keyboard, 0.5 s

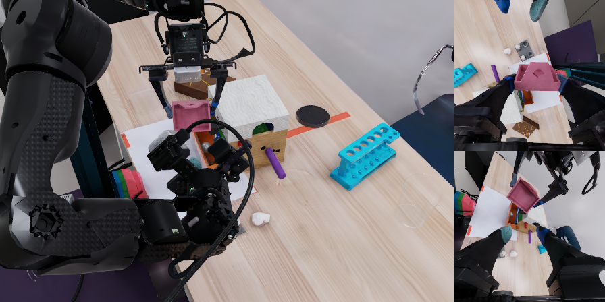R -32 544 512, -4 31 95, 72 -65 24, 45. L -63 548 607, 4 88 -47, -100 1 -8, 66. Camera 771, 0 73 69, 100 0 0

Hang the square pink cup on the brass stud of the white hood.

R> r1 w6 q11 l8 x5 L> d4 r5 s12 k1 e2 x41
